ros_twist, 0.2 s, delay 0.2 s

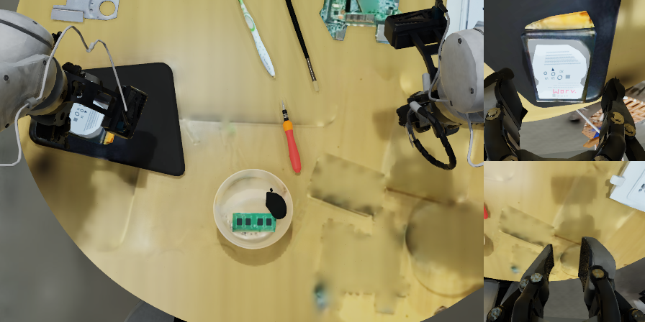R 437 -256 131, 0 0 -100, 19 -98 0, 28. L 466 249 44, -1 0 -100, -95 32 1, 87. Camera 292 -8 851, 12 0 -99, 0 -100 0

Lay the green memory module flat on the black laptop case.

right_twist: {linear: {x: 0.000, y: 0.000, z: 0.000}, angular: {x: 0.00, y: 0.00, z: 0.00}}
right_gripper: {position: 0.029}
left_twist: {linear: {x: -0.074, y: -0.124, z: 0.030}, angular: {x: -0.11, y: 0.05, z: 0.09}}
left_gripper: {position: 0.088}
